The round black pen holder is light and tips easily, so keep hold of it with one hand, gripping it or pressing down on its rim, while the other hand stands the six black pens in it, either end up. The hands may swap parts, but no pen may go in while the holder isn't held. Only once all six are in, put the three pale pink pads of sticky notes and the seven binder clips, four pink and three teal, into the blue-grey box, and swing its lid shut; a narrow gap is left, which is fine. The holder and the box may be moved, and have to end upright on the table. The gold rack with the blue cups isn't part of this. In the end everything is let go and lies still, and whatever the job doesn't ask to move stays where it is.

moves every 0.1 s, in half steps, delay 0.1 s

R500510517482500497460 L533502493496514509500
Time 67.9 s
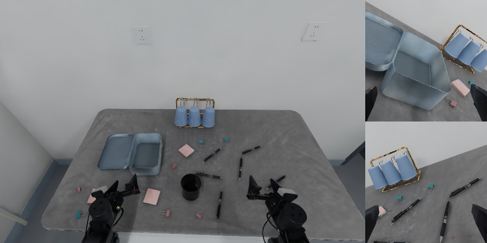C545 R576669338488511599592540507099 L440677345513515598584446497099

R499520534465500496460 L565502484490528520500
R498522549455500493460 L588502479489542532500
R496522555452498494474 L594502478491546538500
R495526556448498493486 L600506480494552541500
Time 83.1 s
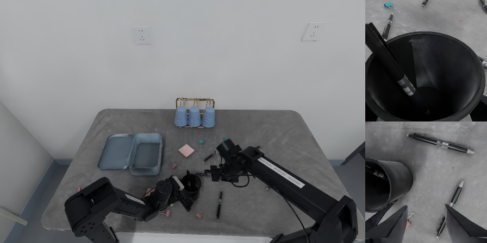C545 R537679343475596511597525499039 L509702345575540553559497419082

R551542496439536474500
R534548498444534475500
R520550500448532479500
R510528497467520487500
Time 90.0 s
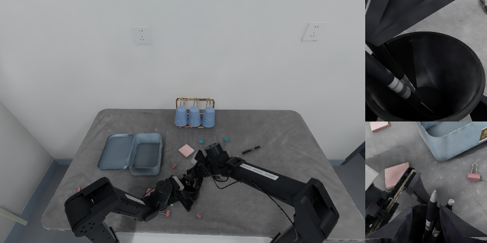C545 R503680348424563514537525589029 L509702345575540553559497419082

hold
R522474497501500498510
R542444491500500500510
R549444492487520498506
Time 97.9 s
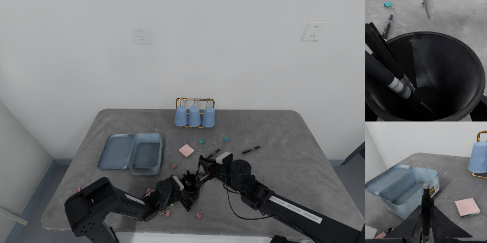C545 R517655351431522569572526564009 L509702345575540553559497419082

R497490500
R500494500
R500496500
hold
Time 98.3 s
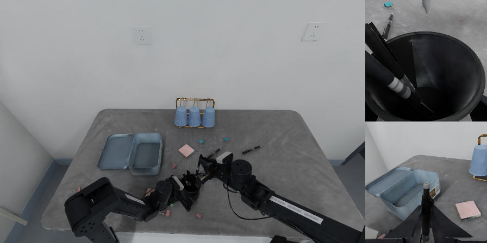C545 R517654351430520569572525565009 L509702345575540553559497419082

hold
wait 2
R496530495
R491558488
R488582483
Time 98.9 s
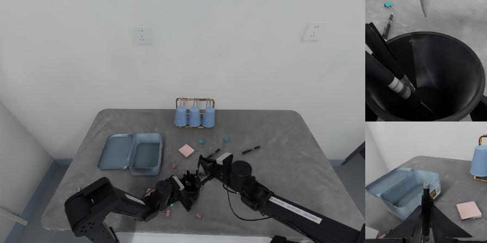C545 R516659350430521568571525566009 L509702345575540553559497419082

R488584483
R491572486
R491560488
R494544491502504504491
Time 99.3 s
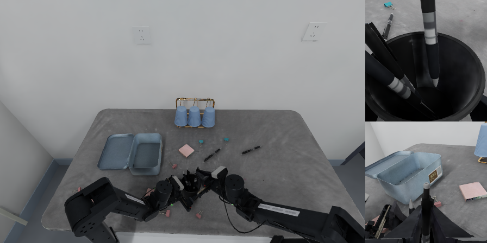C545 R514675346430521568571524566009 L509702345575540553559497419082

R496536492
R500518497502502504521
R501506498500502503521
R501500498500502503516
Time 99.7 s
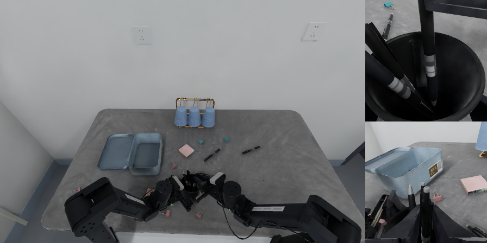C545 R513679345430519569571524566027 L509702345575540553559497419082

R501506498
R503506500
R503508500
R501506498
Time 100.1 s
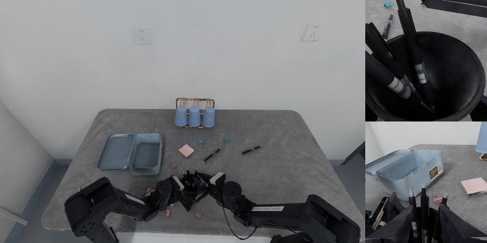C545 R513679345430519569571525566029 L509702345575540553559497419082

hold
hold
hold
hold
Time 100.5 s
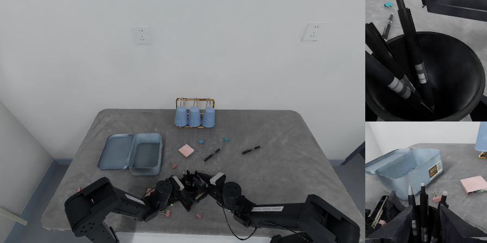C545 R513679345430519569572525565029 L509702345575540553559497419082

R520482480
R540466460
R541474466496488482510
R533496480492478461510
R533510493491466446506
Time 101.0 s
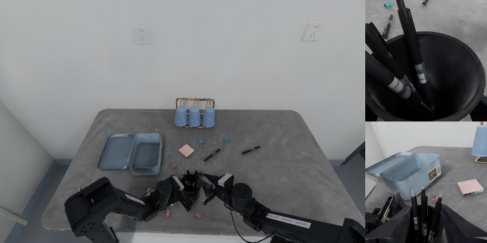C545 R520672341429524566570520568038 L509702345575540553559497419082

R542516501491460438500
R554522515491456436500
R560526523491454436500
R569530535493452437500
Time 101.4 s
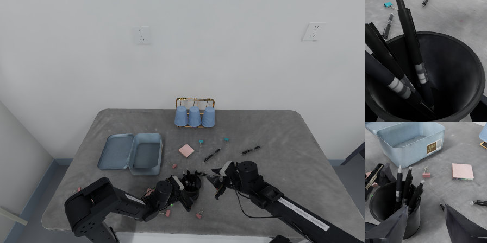C545 R530673346432555548557500582039 L509702345575540553559497419082

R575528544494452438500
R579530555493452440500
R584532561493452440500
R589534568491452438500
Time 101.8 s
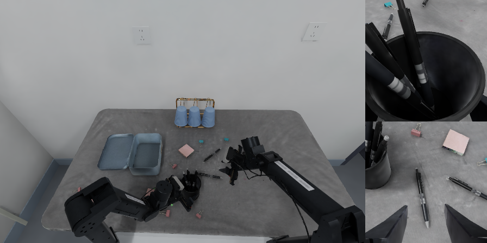C545 R545678360448581528531487594039 L509702345575540553559497419082

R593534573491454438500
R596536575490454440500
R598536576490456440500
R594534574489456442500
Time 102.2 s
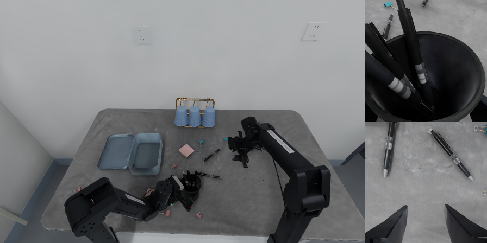C545 R562684378478596515498484599039 L509702345575540553559497419082

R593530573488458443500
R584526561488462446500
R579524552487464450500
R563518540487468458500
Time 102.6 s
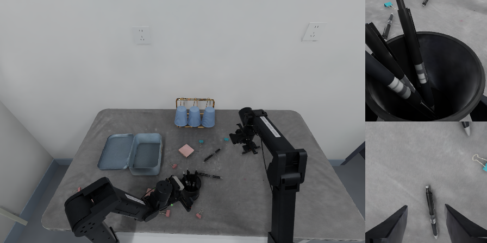C545 R578688394511599511472493596039 L509702345575540553559497419082

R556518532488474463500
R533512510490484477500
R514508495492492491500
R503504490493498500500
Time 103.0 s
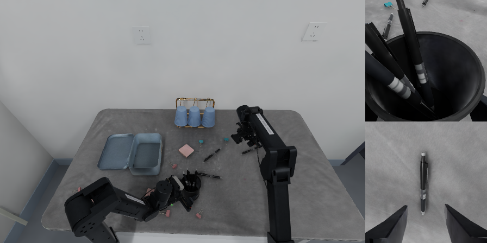C545 R585690399526596510461501592039 L509702345575540553559497419082

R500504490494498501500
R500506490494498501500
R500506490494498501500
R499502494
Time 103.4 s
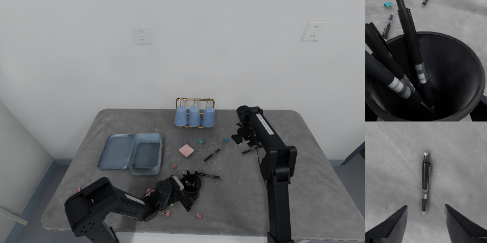C545 R585690399526596509460502592039 L509702345575540553559497419082

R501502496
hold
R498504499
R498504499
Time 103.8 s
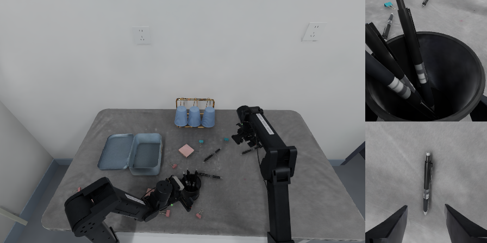C545 R585691398526596508460503591039 L509702345575540553559497419082

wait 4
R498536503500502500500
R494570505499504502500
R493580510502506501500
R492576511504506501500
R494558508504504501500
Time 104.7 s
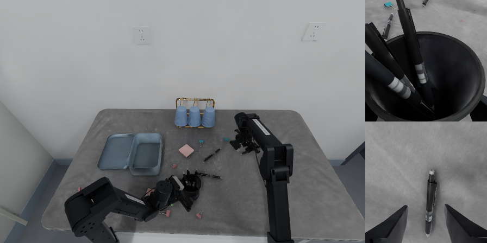C545 R584703397526597505461506592039 L509702345575540553559497419082

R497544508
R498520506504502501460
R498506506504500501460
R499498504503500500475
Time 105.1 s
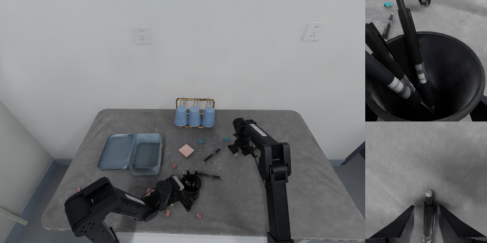C545 R584711398525597506462504592009 L509702345575540553559497419082

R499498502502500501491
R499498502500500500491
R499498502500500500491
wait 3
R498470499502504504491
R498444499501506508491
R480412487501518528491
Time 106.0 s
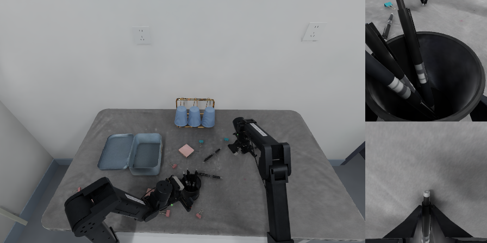C545 R583707399523597506462503593009 L509702345575540553559497419082

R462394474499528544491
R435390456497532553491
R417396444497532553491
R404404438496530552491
